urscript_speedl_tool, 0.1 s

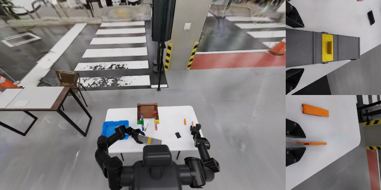R 568 1353 626, 20 61 77, 97 0 -25, 20. L -31 1329 474, 69 71 -17, -25 1 -97, 83. Camera 1376, -2 76 65, 100 3 0

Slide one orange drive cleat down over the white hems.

speedl(in_tool([-0.005, -0.002, 0.005, -0.02, -0.07, -0.02]), a=5) # right
rq_move(255) # right
speedl(in_tool([0.000, 0.000, 0.000, 0.00, 0.00, 0.00]), a=5) # left
rq_move(50) # left
